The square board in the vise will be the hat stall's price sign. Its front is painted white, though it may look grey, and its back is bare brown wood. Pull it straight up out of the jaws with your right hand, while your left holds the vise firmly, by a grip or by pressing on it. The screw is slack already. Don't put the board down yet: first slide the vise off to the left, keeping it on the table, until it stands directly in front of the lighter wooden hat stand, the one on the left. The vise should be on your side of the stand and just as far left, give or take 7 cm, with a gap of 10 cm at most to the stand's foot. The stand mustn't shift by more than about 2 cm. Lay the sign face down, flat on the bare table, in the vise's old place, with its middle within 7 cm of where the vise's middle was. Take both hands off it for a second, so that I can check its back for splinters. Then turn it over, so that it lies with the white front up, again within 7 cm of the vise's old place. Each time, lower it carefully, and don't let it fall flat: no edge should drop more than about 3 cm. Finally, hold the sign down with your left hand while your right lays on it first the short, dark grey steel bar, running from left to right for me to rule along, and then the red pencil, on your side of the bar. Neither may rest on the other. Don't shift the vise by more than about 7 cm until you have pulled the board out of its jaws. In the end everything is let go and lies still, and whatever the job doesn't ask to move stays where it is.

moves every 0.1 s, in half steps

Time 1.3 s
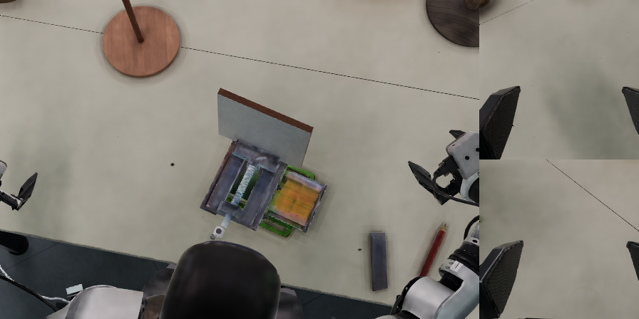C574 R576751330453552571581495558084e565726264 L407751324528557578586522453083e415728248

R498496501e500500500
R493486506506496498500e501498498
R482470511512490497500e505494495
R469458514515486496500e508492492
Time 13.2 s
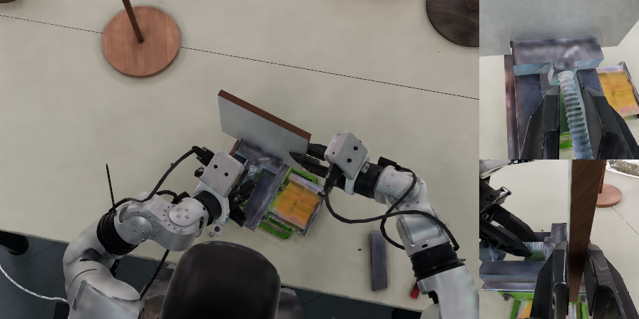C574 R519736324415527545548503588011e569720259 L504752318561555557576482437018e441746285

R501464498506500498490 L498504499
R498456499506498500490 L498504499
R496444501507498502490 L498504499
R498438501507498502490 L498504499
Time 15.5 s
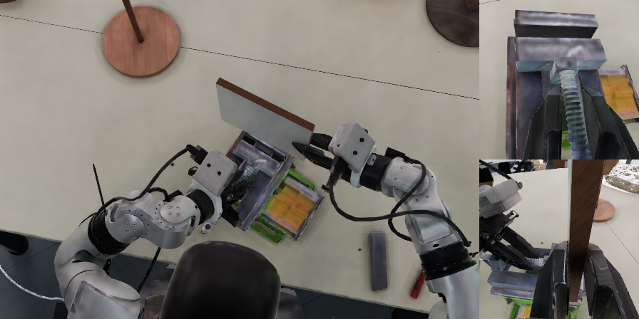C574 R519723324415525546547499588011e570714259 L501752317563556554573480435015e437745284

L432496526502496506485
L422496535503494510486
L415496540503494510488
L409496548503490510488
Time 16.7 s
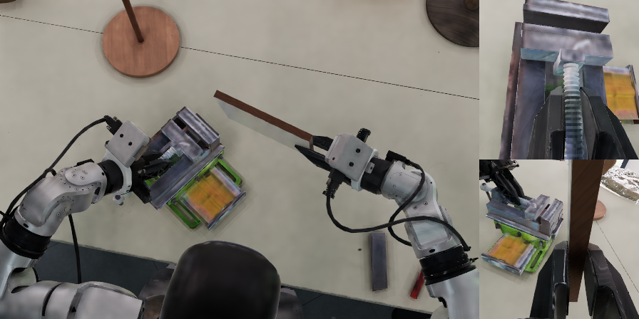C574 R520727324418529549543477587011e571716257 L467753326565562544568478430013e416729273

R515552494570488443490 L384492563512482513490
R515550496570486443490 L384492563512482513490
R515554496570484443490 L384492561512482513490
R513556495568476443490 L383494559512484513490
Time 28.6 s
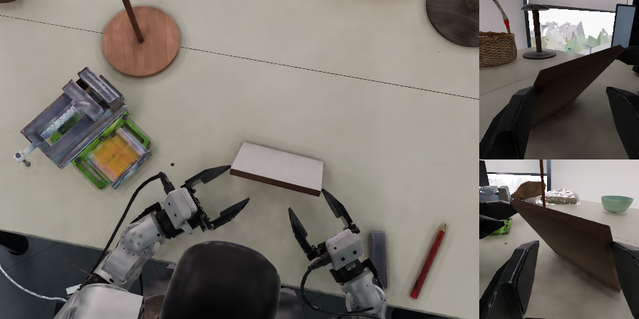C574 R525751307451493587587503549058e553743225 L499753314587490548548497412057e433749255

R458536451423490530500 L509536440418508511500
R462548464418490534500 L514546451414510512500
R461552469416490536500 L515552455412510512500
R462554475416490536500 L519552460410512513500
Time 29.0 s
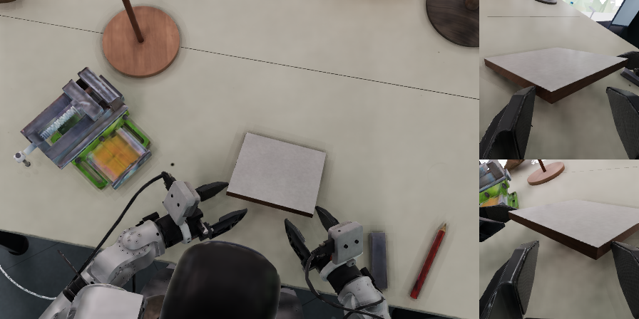C574 R524760304451526583585537538058e560736224 L498761311585522547552463423057e429747255

R461552475414488537500 L521548462408512511500
R461546477430488533500 L522544459423514507500
R461542475444488531500 L521540455436514502500
R461530475463490526500 L522530457456514497500
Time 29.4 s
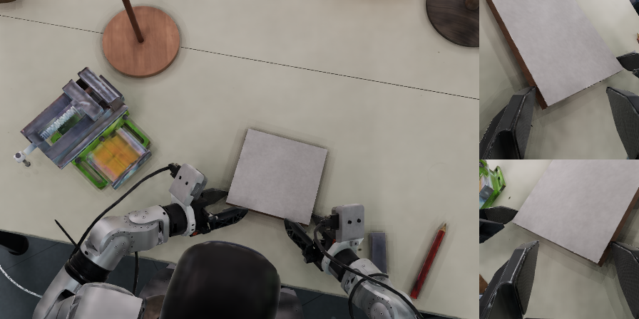C574 R524769305448550569580557519058e564735231 L498769310582546534557442441057e431748264

R461518477475490523500 L523518461467512492500
R462506479487490520500 L524504465479510489500
R462496481492488517500 L524496467484510488500
R463492483496488516500 L525490469490510486500
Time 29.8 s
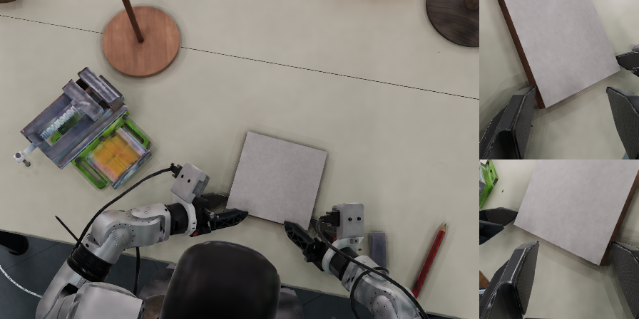C574 R524772304447554565578560515058e564735233 L498772310581550530558439446057e431749266

R461490483498488515500 L525488469490510486500
R461488483498490517500 L525488469493510487500
R461488483498490517500 L525488469492510486500
R461490483498490517500 L525488469492510486500
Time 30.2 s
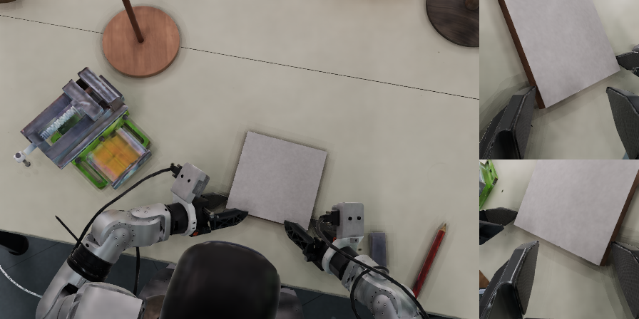C574 R524772304447554565578560514058e564735233 L498772310581550530558439446057e431749266

R461490483500490516500 L525488469492510486500
R469490483499490513500 L520490474493508489500
R478492485499492511500 L515490478493508489500
R496492491500496506500 L503494489497504495500
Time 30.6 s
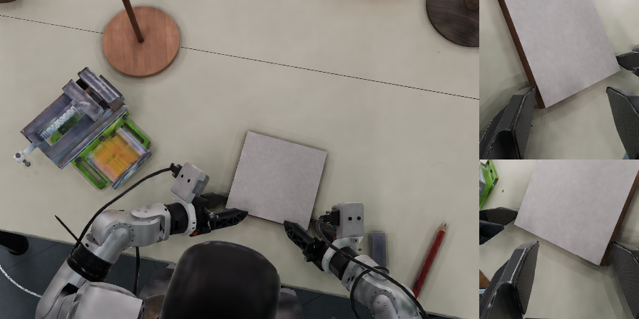C574 R524772304446554565578561515058e564734233 L498772310581550530557439446057e431748266

R515492496500500500500 L492498500499500498500
R549464483499502496500 L492480500
R579440469497504490500 L490466503
R598452454497512464500 L503470497
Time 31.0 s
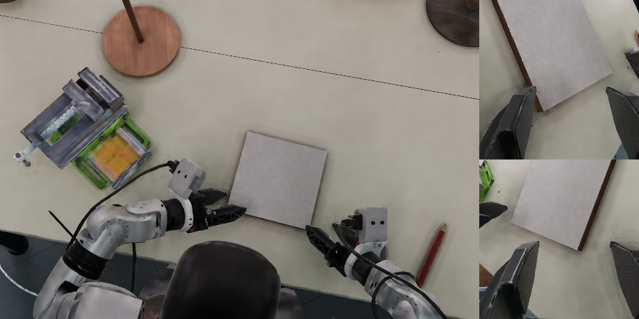C574 R535766300451558565582555512057e568725229 L497768311582548530556438445057e431748267

R597470452499518440500 L518482491
R600486456501522425500 L524502490
R606488462506520418500 L526516487
R587490476506516434500 L515530486495500503500
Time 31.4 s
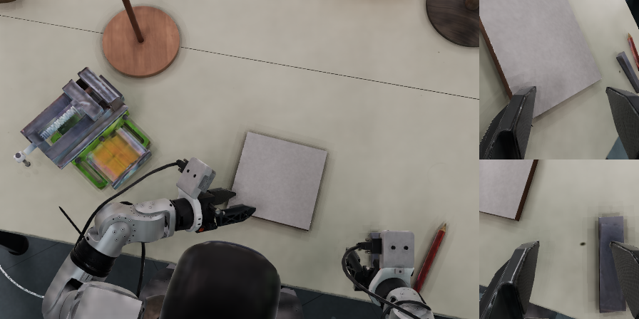C574 R552765291487573567598518499057e567712220 L501766310583548529556438445057e433749268

R566492483504510451500 L502538493495498505500
R534498489501506473500 L493538489494500508500
R515504488499502488500 L488538487492500510500
R506506490 L488530487492500510500
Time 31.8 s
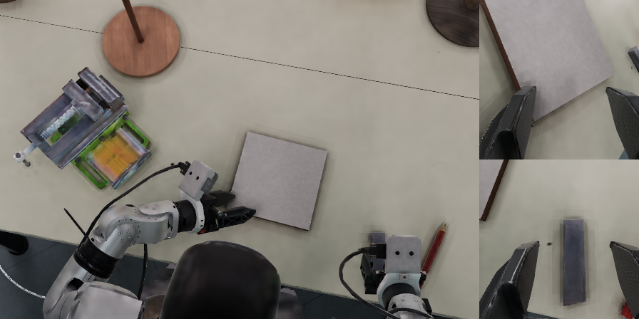C574 R557763290500572570600503497057e566712217 L501770310581551529558440445057e434749268

R504508491 L490524486494498508500
R502508491e502488501 L492522486494498508500
R504508491e502488501 L492522486493500506500
R502508491 L492522486493500506500
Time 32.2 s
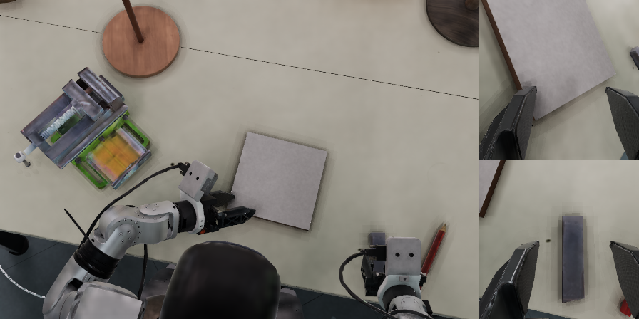C574 R558764290500572569600502497057e566710217 L501771310581551530558440445056e434749268

R501504496 L492520486493500506500
R499502496 L492520486493500506500
R499502498 L492520486493500506500
L495520487493500506500
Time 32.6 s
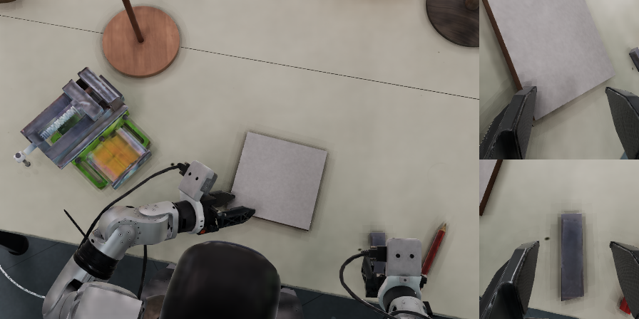C574 R558764289501573569600502497057e566710217 L501771310581551530558439446056e433749268

L495518487495502505500
L493518487495502505500
R499518504 L493518489495500505500
R500536508498498501500 L493516489495500505500
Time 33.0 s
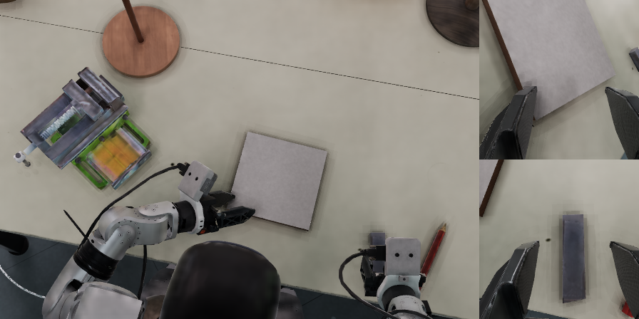C574 R557765290500572569600503497057e566711218 L501771310581550530558439446056e433749268

R504556509 L493518489493500506500
R503572503 L493518489493500506500
R501558498 L493518489493500506500
R498542492 L493518489496500507500
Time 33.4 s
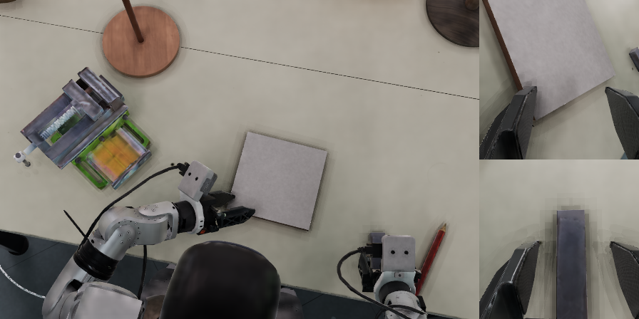C574 R558774291501573569600502497057e567718221 L501771310581550530558439446056e433749268

R497520490498498499460 L493518487494502508500
R498506499500498500460 L493518489496502507500
R498500501500498500460 L493518489495500505500
R500500500500498500476 L493518489495500505500
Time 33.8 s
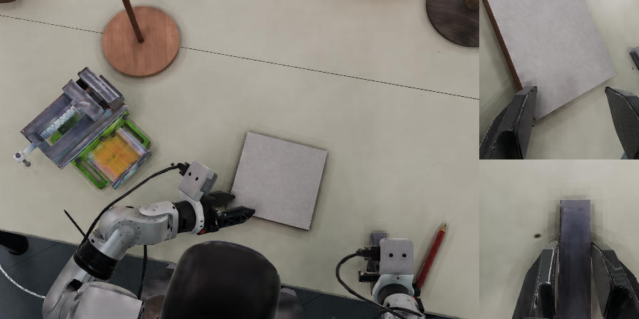C574 R558776291501573568600502497024e567719221 L501771310581550530558439446055e433749268

R500500500500498500477 L493516489495500505500
R500500500500498500477 L493516489493500506500
L493516489494500508500
L493518489494502508500
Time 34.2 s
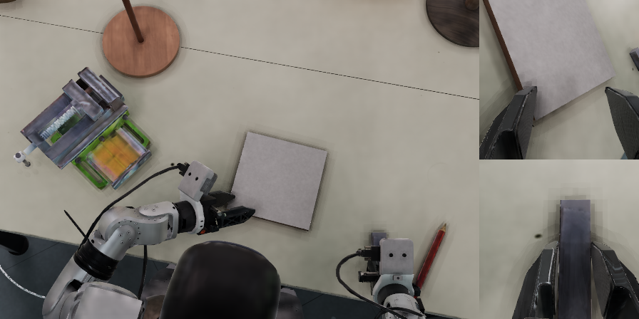C574 R558776291500573569600502498024e567718221 L501771310581551530558439446055e434750268

L495518487495502505500
L495518487495502505500
L493518489495500505500
L493516489495500505500
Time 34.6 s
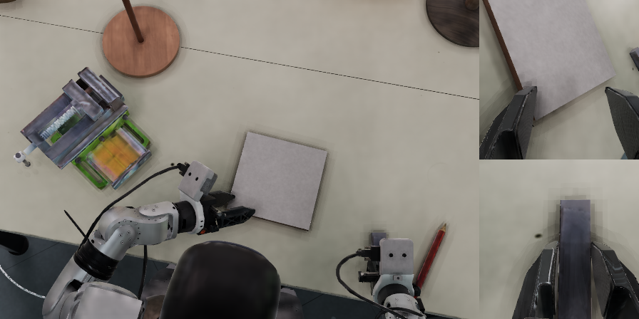C574 R558776291500573569600502498024e567718221 L501771310581550531558439446055e434750268

L493516489495500505500
L493516489495502505500
R499488502500498500490 L493516489495502505500
R495478503500494500490 L493518489495502505500
R483450513501484502490 L493516489495500505500
R471428524503476503490 L493516489493500506500
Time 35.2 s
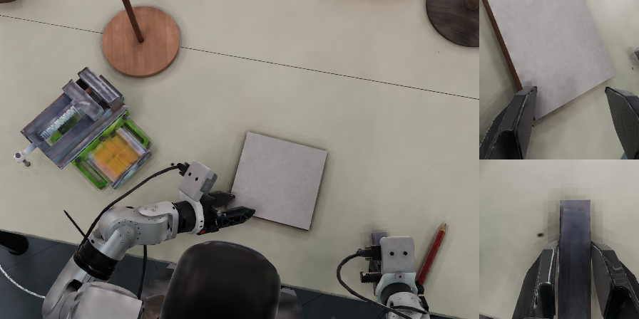C574 R557772291497574567600500505024e568714223 L501771310581550530558439446055e433749268

R448434548503456503490 L493516489493500506500
R429448570505438505490 L493518489494500508500
R416474582501426504490 L493518489495502505500
R412506568491426504490 L493518487495502505500
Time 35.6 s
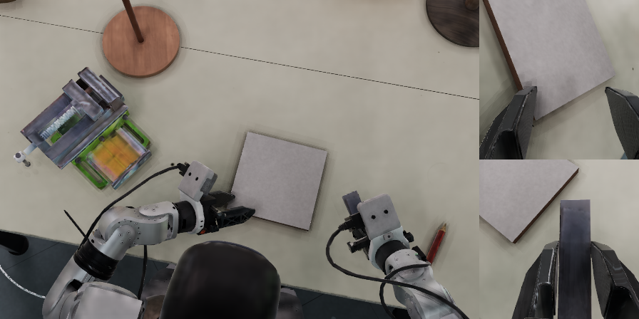C574 R544759307469568566590499543025e571712236 L501771310581551530558439446055e434749268

R411526562485422500490 L495518487495502505500
R418534558484422494490 L493518489493500506500
R422524568489422490490 L493516489493500506500
R423514576494422491490 L493516489493500506500
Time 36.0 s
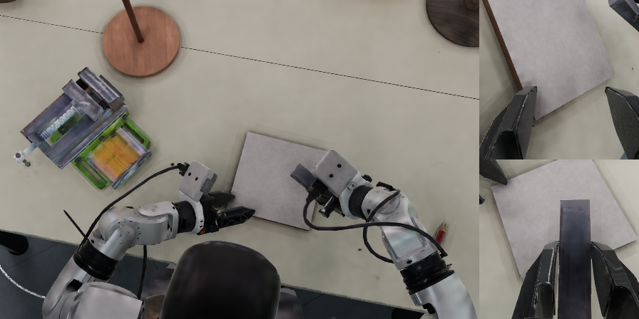C574 R526762320441571539558503581025e567724259 L501771310581550530558439446055e433749268

R433520569496430493490 L493518489496500507500
R443526566498438494490 L495518487496502507500
R466544546501462496490 L495518489495502505500
R483554531503484495490 L493516489495502505500
